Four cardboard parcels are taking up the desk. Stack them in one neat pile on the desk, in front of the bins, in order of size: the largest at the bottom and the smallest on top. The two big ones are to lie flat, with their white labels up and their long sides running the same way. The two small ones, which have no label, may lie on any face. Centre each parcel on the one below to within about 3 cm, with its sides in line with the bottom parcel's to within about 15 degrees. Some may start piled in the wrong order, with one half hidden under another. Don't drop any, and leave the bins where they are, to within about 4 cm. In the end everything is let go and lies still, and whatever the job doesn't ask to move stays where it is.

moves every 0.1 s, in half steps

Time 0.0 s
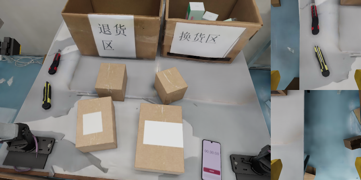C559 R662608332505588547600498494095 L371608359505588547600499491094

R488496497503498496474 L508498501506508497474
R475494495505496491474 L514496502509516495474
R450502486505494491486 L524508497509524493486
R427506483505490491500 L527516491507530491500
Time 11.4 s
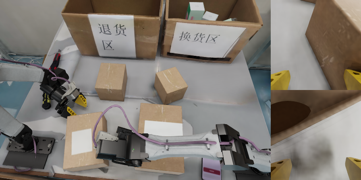C559 R472672290466585541530469590069 L431668321576547455470463412068

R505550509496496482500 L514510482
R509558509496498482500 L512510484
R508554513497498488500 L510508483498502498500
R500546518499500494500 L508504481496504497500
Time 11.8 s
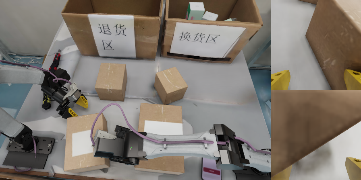C559 R471672291467585541530468590069 L433668320575547455470463412068

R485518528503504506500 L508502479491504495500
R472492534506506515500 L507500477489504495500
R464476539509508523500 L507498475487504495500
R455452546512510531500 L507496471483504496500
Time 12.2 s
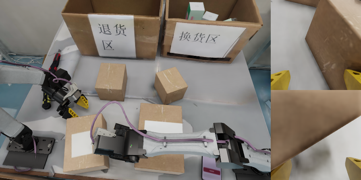C559 R469671293464583542531468589069 L434667319576545453469462413068

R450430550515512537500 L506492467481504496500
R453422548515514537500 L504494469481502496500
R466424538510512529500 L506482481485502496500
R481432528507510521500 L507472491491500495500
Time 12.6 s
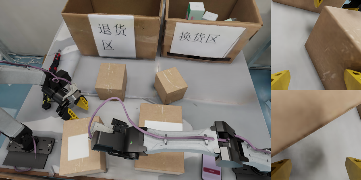C559 R465665297459577548537466586069 L434665317577541451468457415068

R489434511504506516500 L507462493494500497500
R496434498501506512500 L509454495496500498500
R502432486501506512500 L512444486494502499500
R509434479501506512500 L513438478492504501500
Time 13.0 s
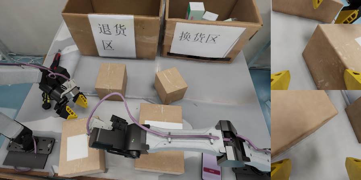C559 R465659298457575550541467585069 L435658317577540450468457415068

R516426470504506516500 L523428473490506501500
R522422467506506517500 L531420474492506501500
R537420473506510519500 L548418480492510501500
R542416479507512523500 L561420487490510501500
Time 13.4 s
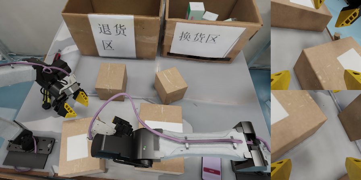C559 R469643292451570552545469584069 L441643313574539446462457418068

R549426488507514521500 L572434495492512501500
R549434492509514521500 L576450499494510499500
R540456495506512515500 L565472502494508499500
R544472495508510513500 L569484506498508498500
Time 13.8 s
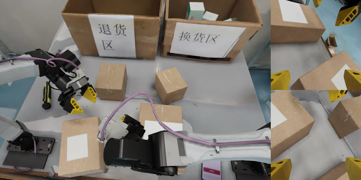C559 R477631289447563557552471580069 L451634311571537440456456422068

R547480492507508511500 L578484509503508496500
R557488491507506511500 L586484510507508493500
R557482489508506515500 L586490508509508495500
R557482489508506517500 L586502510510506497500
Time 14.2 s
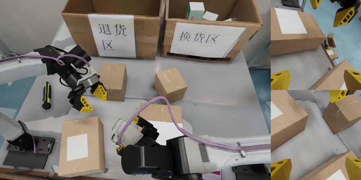C559 R486629287446560560554470579069 L460630310568536437452457424068

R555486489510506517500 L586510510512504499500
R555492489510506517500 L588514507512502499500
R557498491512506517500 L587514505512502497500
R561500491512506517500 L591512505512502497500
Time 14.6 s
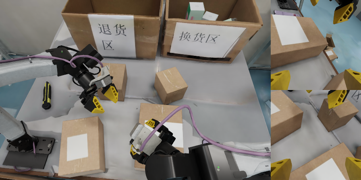C559 R498626284443552563557470577069 L472629308565537433448458426068

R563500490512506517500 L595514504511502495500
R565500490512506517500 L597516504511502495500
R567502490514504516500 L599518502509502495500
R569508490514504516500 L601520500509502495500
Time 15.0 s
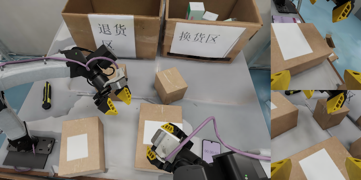C559 R511626281439545566559470575069 L485629306562537431445459428068

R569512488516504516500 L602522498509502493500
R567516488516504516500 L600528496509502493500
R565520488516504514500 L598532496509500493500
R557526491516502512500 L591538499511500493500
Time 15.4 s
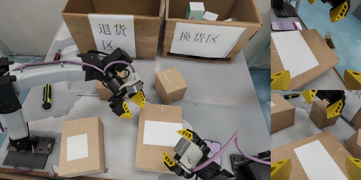C559 R521627278436537568560469574069 L495630304560536429442459430068

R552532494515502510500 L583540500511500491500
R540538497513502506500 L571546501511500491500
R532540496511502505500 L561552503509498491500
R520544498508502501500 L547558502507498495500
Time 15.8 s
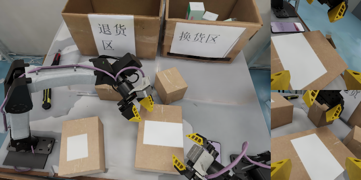C559 R529633276434530569561468573069 L504636302559536428440459431068

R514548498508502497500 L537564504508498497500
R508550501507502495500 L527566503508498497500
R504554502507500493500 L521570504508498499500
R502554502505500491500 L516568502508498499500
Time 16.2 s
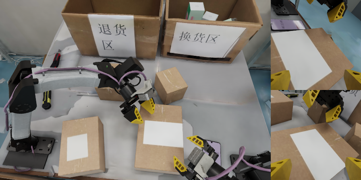C559 R531637276434529569561467572069 L505640302559536428440459431068

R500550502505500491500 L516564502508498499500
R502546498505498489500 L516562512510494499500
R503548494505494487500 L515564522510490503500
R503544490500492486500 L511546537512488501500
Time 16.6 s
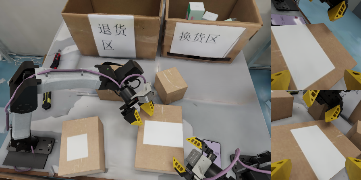C559 R531641275434530569560466572069 L504644302558538428442458430068

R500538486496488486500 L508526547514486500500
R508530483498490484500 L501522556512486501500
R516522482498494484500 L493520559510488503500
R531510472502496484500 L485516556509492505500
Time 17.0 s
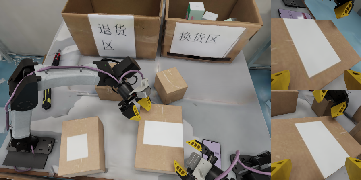C559 R532643273433534566555464575069 L502646308561540432448456427068

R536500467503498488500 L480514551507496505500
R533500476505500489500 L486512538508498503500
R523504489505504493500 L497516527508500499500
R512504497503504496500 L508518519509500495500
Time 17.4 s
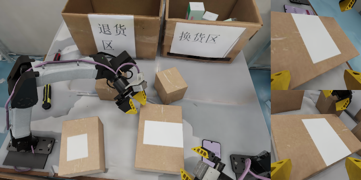C559 R535642267432536563552463577069 L498645313561543433451454426068

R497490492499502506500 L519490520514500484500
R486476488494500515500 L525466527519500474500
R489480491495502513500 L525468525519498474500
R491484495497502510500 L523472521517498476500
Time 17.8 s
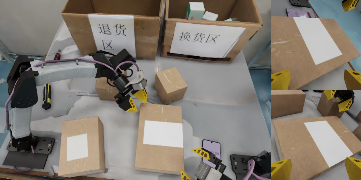C559 R534639266430535562553467578069 L499643315562542434449458425068

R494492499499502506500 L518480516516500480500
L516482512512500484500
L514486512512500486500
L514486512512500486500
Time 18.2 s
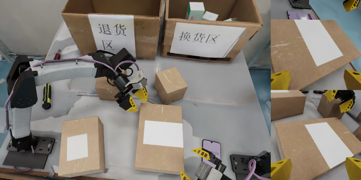C559 R534638265429534562553468578069 L499642315563542434448460425068

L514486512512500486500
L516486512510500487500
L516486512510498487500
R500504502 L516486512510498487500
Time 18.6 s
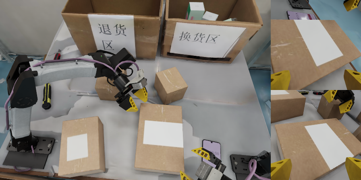C559 R534638265429533562554469578069 L499642315563542434448460425068

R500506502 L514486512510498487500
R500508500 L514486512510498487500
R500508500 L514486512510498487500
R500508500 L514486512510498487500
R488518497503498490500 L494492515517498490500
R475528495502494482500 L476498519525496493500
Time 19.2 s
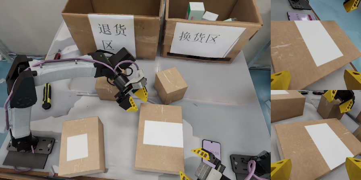C559 R533639265430534563554468578069 L499642316564542435448462424068

R465532494501492478500 L446504519526494501500
R459530491497490476500 L427514515525494509500
R465526490495490478500 L431520512522496511500
R462526488495488478500 L427522511522498511500
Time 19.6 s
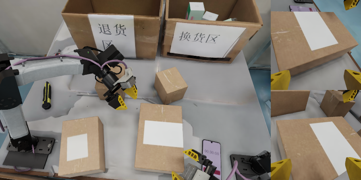C559 R527642265432539562550463578069 L488640317564549440451466420068

R464526488497490476500 L423520509521498509500
R463526490497490474500 L412518509521498509500
R460526489495490476500 L411512511521498509500
R461526491495490476500 L411510511521500509500
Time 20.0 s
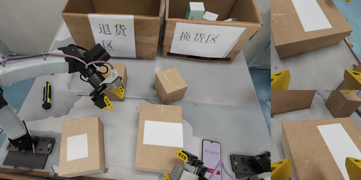C559 R520644264434545560546461580069 L474639318563555445454469417068

R461526491495490476500 L410514509519500510500
R458526489495490476500 L408520507518500512500
R458526489493490479500 L406522507516500512500
R460528489493492479500 L406522507516502512500
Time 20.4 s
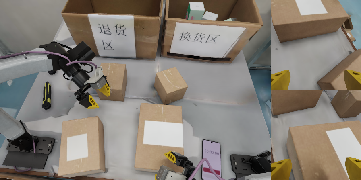C559 R513645263436551558542460581069 L460639319562560450457473414068

R461530491493492477500 L406524507516502512500
R461530491493492477500 L404526508516504512500
R463530492493492477500 L406528505516506512500
R463532490495490476500 L406532509514506512500
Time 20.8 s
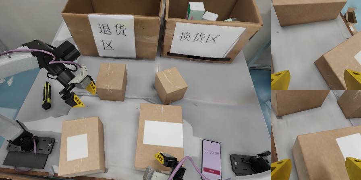C559 R505647262439556556539460583069 L446639321561565455459477412068

R461532491495490476500 L406538509514506512500
R463532490493490477500 L410540509512506513500
R465534490493492477500 L413546511508508513500
R465534490493492475500 L415552512506508513500
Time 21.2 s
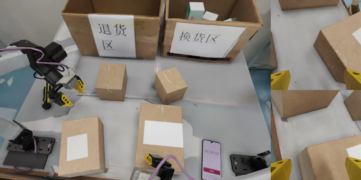C559 R497649261441561554535460584069 L433642325560569459462479410068

R465536490493492475500 L415560512502508516500
R465538492493492475500 L414566506500508516500
R467540494493492473500 L414570504498510516500
R467540492493492473500 L416572502494510517500
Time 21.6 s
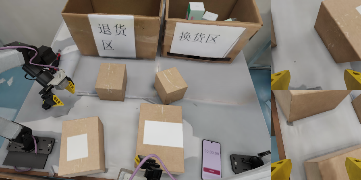C559 R490651260444565552532460586069 L422648328558572461465480409068

R463546490491492473500 L416572492496508517500
R460552489489492473500 L415570480498506516500
R469552490491492475500 L426562475500506514500
R473562493489494477500 L443558461500504514500
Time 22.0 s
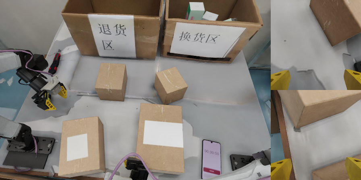C559 R480655259448571548528461588069 L409658326555574461468475409068

R477568495487496477500 L455556445498502514500
R479566494487496479500 L464552438495502513500
R485570496488500481500 L480548432489500511500
R494572497488502483500 L493544428487500510500
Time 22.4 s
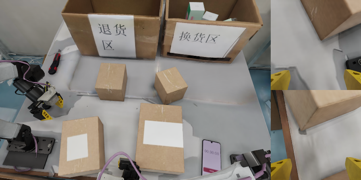C559 R475662259452575545527463589069 L405664316553575459471471409068

R500560496488502487500 L499536440487500510500
R504556500488500487500 L501528445487500508500
R504552503490500487500 L502522451487502506500
R500526498491500495500 L504514465490500503500
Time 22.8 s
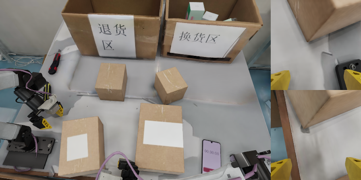C559 R475667259454577544526464590069 L405667309551574456471466410068

R495506491494500501500 L504504483494500499500
R494488487495500505500 L504498500498498496500
R492478485495500509500 L504498502498500496500
R490474487495500509500 L504498502500500496500
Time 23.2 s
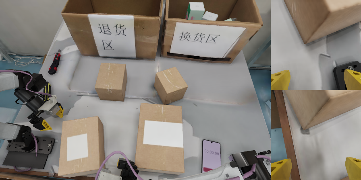C559 R474667259454577544528465590069 L406667307551573456471466410068

R492470487497498508500 L502496504
R492466487497498510500 L502496504
R492464487497498510500 L503494506502502496500
R493460489497498510500 L502494504
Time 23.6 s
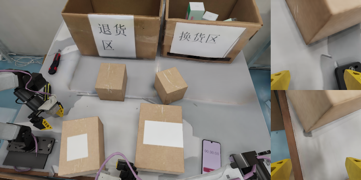C559 R473667258452576544528466590069 L406667308552573456471467410068

R495456489497500510500 L502494504
R497456490499500510500 L502496502
R497456490497500508500
R497458492497498508500 L500498496
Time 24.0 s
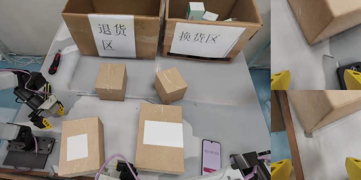C559 R473666257451575544529466590069 L406666309553573458471469410068

R497462494497498508500 L500498496
R499466494497500506500 L500498496
R499468494497500506500 L500498496
R502472496 L500498496
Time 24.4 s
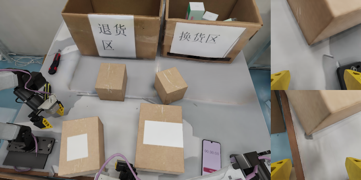C559 R472665257450575544529467590069 L406666309553573458471469410068

R502472496 L500500496
R502472496 L500500496
R501472494 L500502496
R501472494
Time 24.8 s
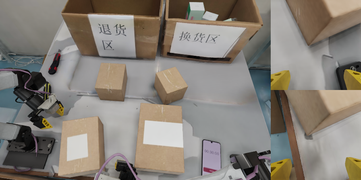C559 R472664257450574544530467590069 L406666309553573457470469410068

R502474496
R502480496
R502482496
R502482496
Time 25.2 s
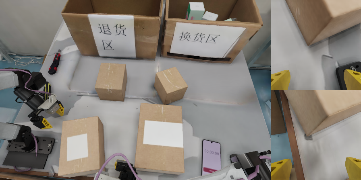C559 R472663257449574544530467590069 L406666309553573456470468410068

R502482496
R502482496
R502482496
R502484496
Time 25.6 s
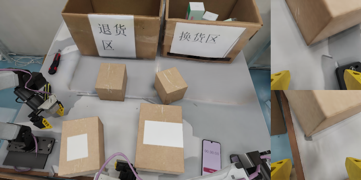C559 R472662257449574544530468590069 L406666309553573456470468410068

R502490496
R503498496
R504504498
R504506500
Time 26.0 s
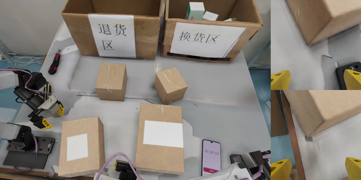C559 R472660256448573543530469590069 L406666309553573456470468410068

R502506500
R502506500
R502506500
R502504500
R502506500
R502506500
R502504500
R493532509499496492500 L513504492498494496500
R484560516498494486500 L524510485495490493500
R473582525498492484500 L535516476493488491500
R466610534500492480500 L543518475495488491500
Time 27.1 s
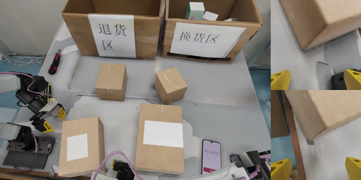C559 R469661257447574542529470591069 L409667305556569454472463411068

R476616533500492480500 L538514485499488492500
R474610533500492482500 L541512487501488494500
R470592532501492488500 L545512486501490494500
R468572532501494490500 L542510483502494496500
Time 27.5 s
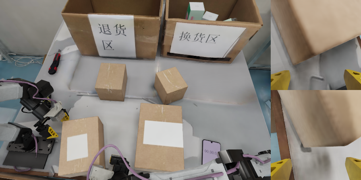C559 R465672263451577541526468591069 L414669299558566453472461412068

R476566533500496486500 L539506487502494498500
R486560530500496484500 L534502494504494498500
R495560525500496482500 L529502492506494497500
R502562518500496482500 L523502491
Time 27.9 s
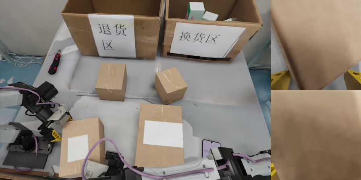C559 R461673266451577541527468591069 L418670297558567454473463411068

R502564514500496482500 L519502492502498498500
R500562516502496484500 L515502492
R500560520502498486500 L513502490
R497554529503500492500 L513498488498500496500
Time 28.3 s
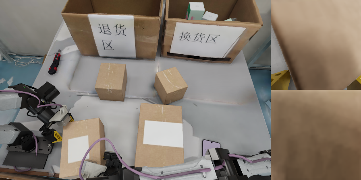C559 R460673266451578539524469592069 L420670296558568455473463411068

R492546537503504496500 L510494487495502493500
R482520549507508507500 L512488486493502491500
R471494558508512517500 L514482484490504487500
R464474565509516523500 L518478484490504485500
R455450576510520533500 L520472479486504484500
R448422585513522541500 L521466475484504482500
R443408592514524547500 L523464473481504480500
R447406591515524542500 L523452473481504478500
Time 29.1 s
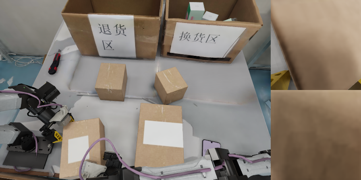C559 R460673266451578539524469592069 L420670296558568455474463411068

R453404590515524540500 L525440475483504478500
R455396592515524538500 L525430475481504478500
R457400592515524538500 L525436477483504478500
R461396591517524536500 L523436475481502480500
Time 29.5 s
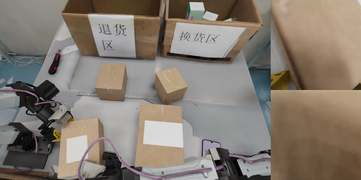C559 R459671266450577539524469592069 L421666296559567454474462411068

R464390587515524540500 L527432477482502482500
R468378584515524544500 L536424480479502480500
R468382584515524544500 L534432480481504480500
R477376577516526546500 L544428481481506480500
